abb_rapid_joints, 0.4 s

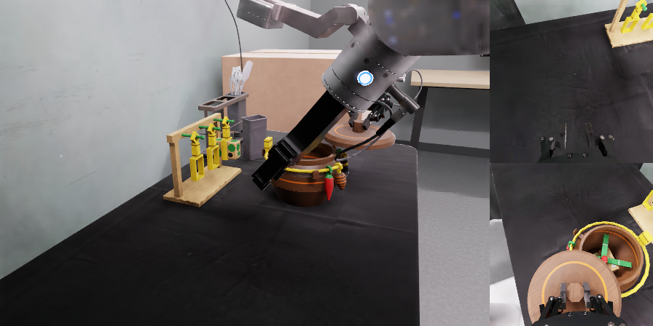R joints 80 61 -92 -118 66 37 16, 376 -53 173, 22 67 -71, 95 -31 0, 24. L joints -54 88 60 -126 -112 40 38, 425 320 191, 61 -8 -79, -14 -99 0, 29. Camera 275 695 364, 42 -83 -37, -90 -44 -2
T_ROB_R: MoveAbsJ [79.6,61.2,-92.1,-118.0,66.5,36.5,16.5], vmax, fine, tool0;
T_ROB_R: g_MoveTo 23.9;
T_ROB_L: MoveAbsJ [-54.2,87.8,59.7,-125.6,-112.2,40.3,38.0], vmax, fine, tool0;
T_ROB_L: g_MoveTo 29.2;

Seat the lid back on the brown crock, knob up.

T_ROB_R: MoveAbsJ [79.7,52.3,-88.9,-107.8,66.2,38.2,19.3], vmax, fine, tool0;
T_ROB_R: g_MoveTo 0.0;
T_ROB_L: g_MoveTo 29.8;
